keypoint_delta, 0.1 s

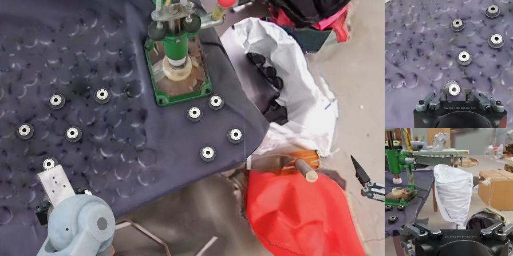R 335 1105 238, -43 29 85, 89 0 45, 103. L -266 1193 144, -34 91 24, 86 20 47, 28. Camera 1215, 0 97 23, 100 0 0

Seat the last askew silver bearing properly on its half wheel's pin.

L500501499489498497507502507
